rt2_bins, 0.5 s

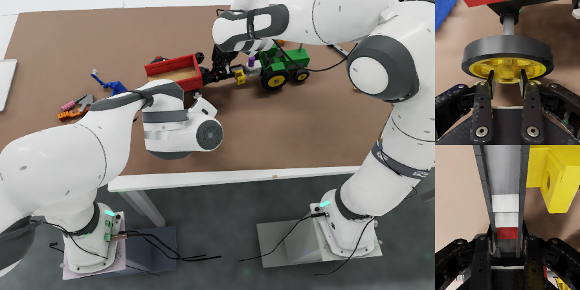R 460 -15 69, -7 33 -94, -98 -19 0, 33. L 272 123 63, 56 32 -77, 25 -95 -21, 35. Camera -235 17 914, 44 -3 -90, -6 -100 0

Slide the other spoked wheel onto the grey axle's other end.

0 128 128 128 128 128 128 254 131 129 128 127 128 128 255
